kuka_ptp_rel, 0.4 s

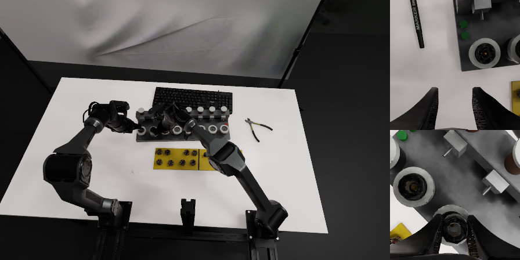R joints 48 145 -135 0 64 -2, 394 138 90, 24 29 -93, 75 -66 -1, 25. L joints 0 92 -60 -2 50 3, 339 301 139, 25 -1 -97, -4 -100 0, 33. Camera -131 -20 983, 50 1 -86, 6 -100 2

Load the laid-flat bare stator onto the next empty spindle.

R: PTP_REL {A1 0.01, A2 -0.14, A3 0.31, A4 -0.01, A5 -0.18, A6 0.01}
R: GRIP(11.5)
L: GRIP(33.0)
